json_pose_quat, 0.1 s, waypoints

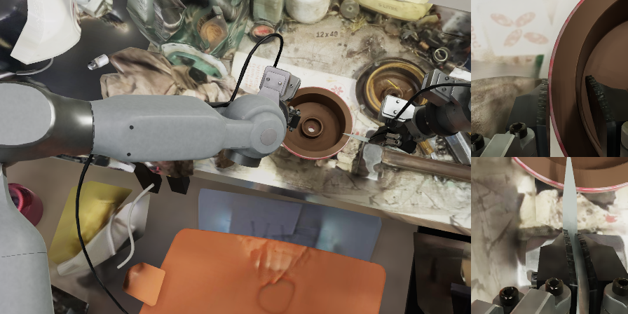R 561 -176 91, 4 42 -91, 99 -10 0, 8. L 605 3 49, 50 -11 -86, -20 -98 1, 21. Camera 118 -8 1098, 33 7 -94, 22 -98 0
{"right": {"position": [0.561, -0.176, 0.091], "rotation": [0.145, -0.725, -0.654, -0.159], "gripper": 0.008}, "left": {"position": [0.605, 0.003, 0.049], "rotation": [0.031, 0.960, -0.095, 0.262], "gripper": 0.021}}

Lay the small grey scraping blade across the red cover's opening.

{"right": {"position": [0.577, -0.150, 0.095], "rotation": [0.135, -0.766, -0.605, -0.168], "gripper": 0.003}, "left": {"rotation": [0.028, 0.961, -0.100, 0.256], "gripper": 0.000}}
